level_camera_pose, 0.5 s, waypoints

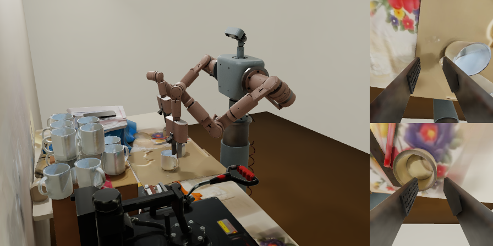R -114 771 2136, 15 99 7, -46 0 89, 43. L -42 728 1536, 0 100 -1, -56 0 83, 40. Camera 858, 0 34 94, 100 0 0
R472693784515599507454500589043 L490682634500600499444500583040

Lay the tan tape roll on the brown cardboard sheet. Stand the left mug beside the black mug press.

R472693785515599508454500589043 L476682658500600500470500595039
